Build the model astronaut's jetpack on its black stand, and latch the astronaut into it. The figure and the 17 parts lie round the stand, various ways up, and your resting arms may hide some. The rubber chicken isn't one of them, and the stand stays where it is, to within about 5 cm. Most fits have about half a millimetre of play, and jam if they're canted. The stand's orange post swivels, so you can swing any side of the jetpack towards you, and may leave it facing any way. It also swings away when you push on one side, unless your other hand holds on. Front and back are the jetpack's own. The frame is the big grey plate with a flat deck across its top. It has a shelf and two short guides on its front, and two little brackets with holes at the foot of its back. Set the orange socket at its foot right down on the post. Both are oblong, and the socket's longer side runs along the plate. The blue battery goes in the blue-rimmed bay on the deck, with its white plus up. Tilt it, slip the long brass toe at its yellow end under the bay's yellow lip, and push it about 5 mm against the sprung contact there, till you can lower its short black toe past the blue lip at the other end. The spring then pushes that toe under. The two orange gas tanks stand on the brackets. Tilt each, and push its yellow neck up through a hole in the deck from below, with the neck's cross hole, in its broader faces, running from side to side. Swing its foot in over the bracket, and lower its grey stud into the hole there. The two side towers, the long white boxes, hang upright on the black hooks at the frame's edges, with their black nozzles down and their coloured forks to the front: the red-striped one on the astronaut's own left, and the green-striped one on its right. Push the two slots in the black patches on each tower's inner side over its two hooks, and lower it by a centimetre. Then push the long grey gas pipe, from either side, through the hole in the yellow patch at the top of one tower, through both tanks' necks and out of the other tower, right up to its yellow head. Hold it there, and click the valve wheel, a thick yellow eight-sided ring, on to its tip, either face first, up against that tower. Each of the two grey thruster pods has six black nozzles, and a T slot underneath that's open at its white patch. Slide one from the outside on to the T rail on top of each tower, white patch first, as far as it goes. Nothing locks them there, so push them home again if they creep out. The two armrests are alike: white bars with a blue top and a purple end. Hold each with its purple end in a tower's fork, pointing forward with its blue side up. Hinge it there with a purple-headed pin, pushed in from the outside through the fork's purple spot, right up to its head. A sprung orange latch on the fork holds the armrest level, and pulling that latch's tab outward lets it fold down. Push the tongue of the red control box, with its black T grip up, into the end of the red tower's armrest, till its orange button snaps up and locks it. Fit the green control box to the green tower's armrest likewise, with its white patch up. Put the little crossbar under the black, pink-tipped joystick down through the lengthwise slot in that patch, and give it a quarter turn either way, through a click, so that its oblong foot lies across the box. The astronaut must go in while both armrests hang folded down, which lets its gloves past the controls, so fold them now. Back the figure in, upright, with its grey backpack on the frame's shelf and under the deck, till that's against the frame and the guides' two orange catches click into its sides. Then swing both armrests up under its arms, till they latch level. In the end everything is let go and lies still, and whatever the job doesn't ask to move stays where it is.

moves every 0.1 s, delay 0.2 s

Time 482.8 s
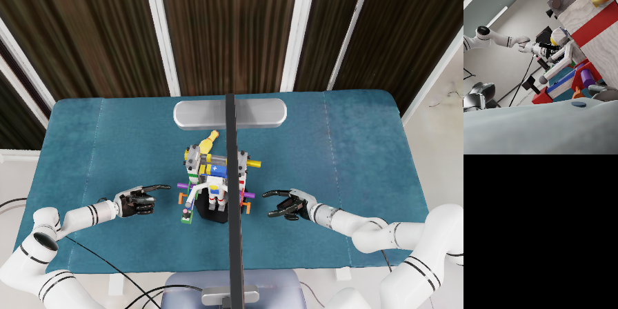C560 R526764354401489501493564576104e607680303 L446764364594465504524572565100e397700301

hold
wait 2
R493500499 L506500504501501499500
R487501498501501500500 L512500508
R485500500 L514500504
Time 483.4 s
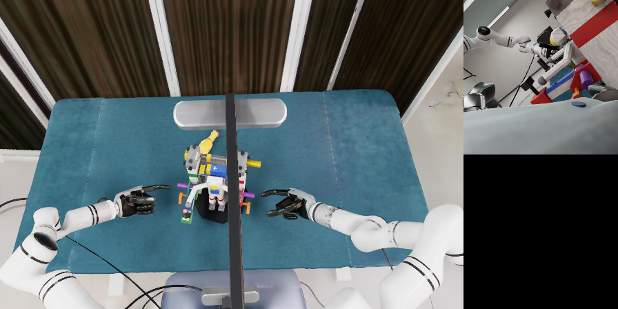C560 R525765354401489500493564577104e607682304 L446764364594465504524572565100e397700302

R489500502 L511500500
R491499502 L508499498
R492499501 L506498500
R495499500 L504498499
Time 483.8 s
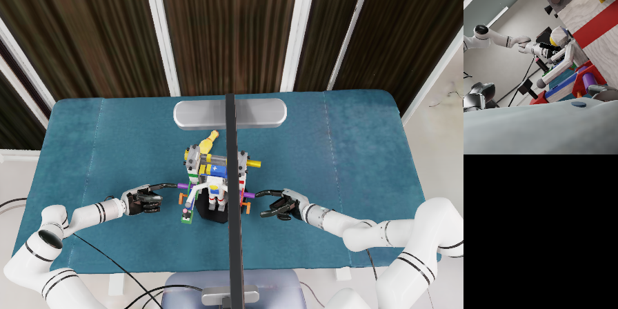C560 R520765354401488501493563577104e604681308 L451764365594465503525571565100e398700303

R497499500 L504498499
R503499499 L498498500
R507499498 L494498501
R509500499 L492499501
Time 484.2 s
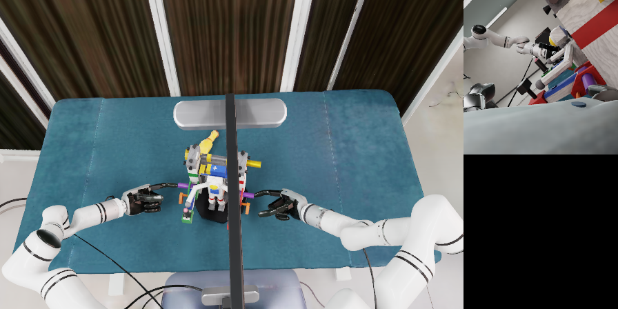C560 R519765354401488501494564577104e603681309 L451764366594465503524571566100e398700303

R507501500 L493502500
R506500500 L494502499
R507499500 L493502499
R508500500 L491502500
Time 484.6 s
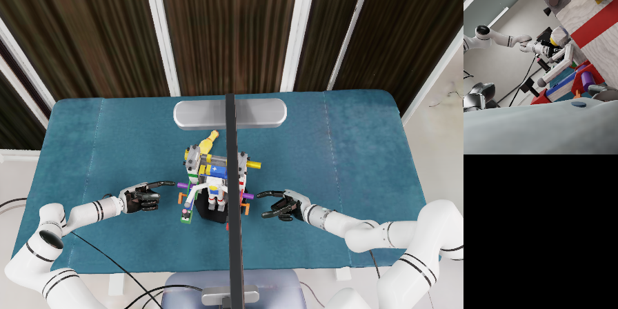C560 R522765354401488501493564577104e606682306 L449763367593464502525571566100e398701303

R508500499 L491502500
R508500499 L492501499
R505500500 L495502498
R502500501 L498502498
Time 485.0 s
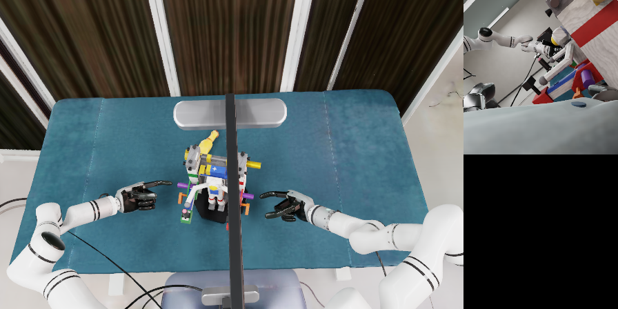C560 R524765353401488501493564577104e607682304 L447763367593464503525571566100e399703303

L499502498
L499501499
L498501499
L498501499
L499501499
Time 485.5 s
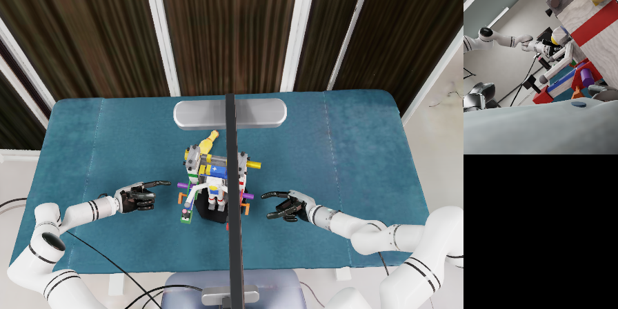C560 R525765353401488501493564577104e608682303 L446763367593464503525571566100e398703302

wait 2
R506487503502501500500 L486496497499496503500
R513474505504502499500 L471492496499492507500
R514474505505502499500 L467489499499491508500
R505473507506501500500 L472485495499492507500
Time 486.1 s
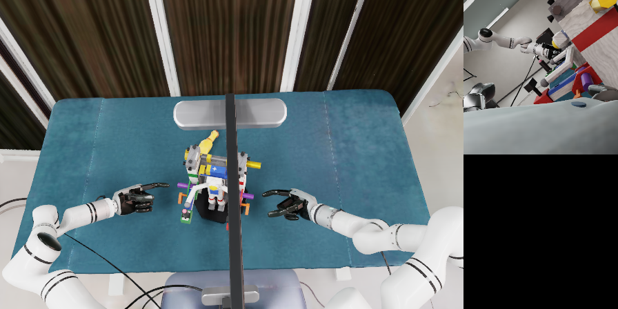C560 R527761354401488502494562578104e608680302 L443763365594467505522572566100e397699301

R498469508507499501500 L475482488499492507500
R494464510508499503500 L473480487499491507500
R493468509507499502500 L475480489500492507500
R494474508505499502500 L479482491500493506500
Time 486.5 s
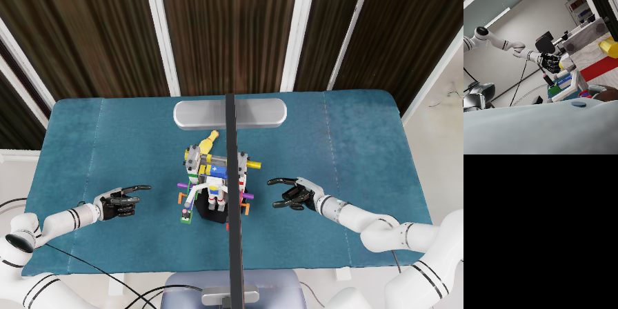C560 R528749358401487501494555583104e609672298 L433758361596477517507575566100e391684295

R494479507505499502500 L482485493500494505500
R495484505505498501500 L486488495500495504500
R496486505503499501500 L489491496500496503500
R497489503 L491493497500497502500
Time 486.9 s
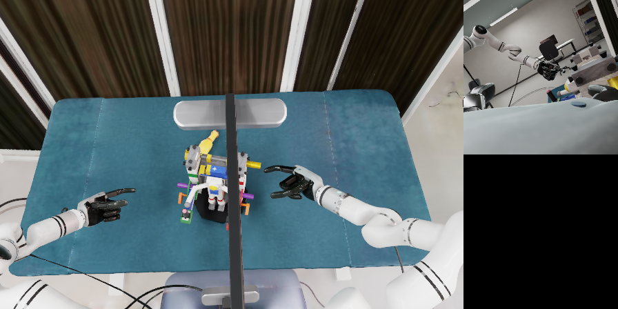C560 R526739361401484499491548587104e608669296 L425752357596485525495576565100e389672288

R495495503501499501500 L494496499
R494499503 L497498500
R493500502
R492500502500499501500
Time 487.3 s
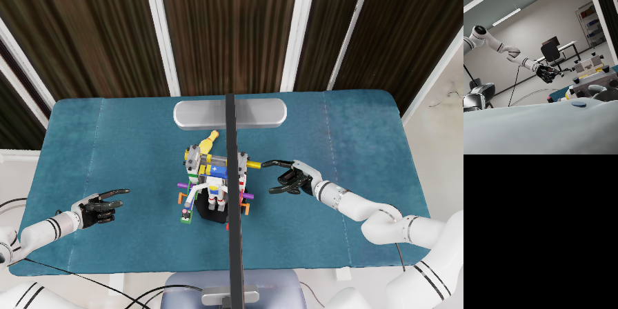C560 R524736362401483497490546588104e608668297 L423750355595487528492576564100e390668286

R492500503500498502500 L499499501
R494500502 L499499501
R496501500
R498501500
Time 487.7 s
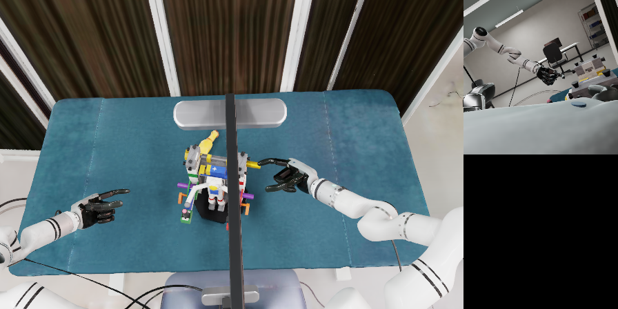C560 R522735364402482496488546588104e607669298 L423750355595487528491576564100e390668286

hold
hold
R494505500
R488511500
R486513501
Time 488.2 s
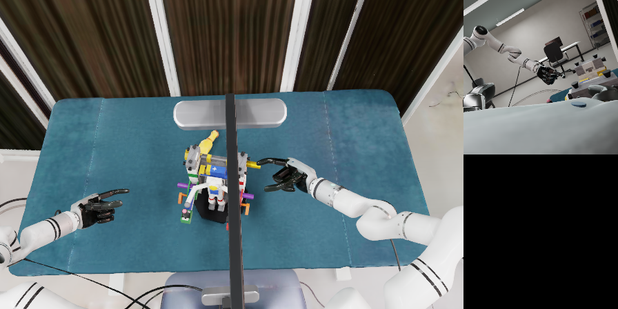C560 R521736364402482495487545588104e607670299 L422750355595487528491576564100e390668286

R487514501498500501500
R489508502
R491503501
R492500501
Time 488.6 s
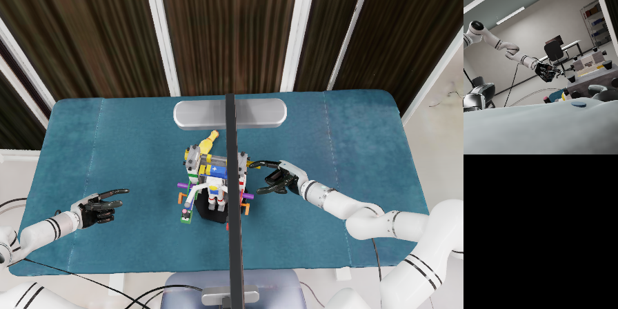C560 R516740364402482494487545588104e605673304 L422750355595487528491576564100e390668286

R492500501
R495500500
R498501499
R505501497
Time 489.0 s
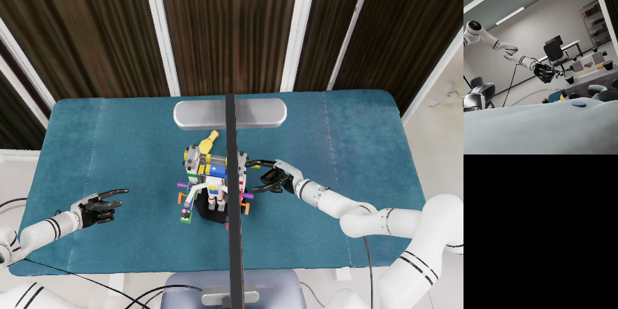C560 R513740365402482495487545588104e603673306 L422750355595487528491576564100e390668286

R511502496
R520491495
R526480495
R517486497
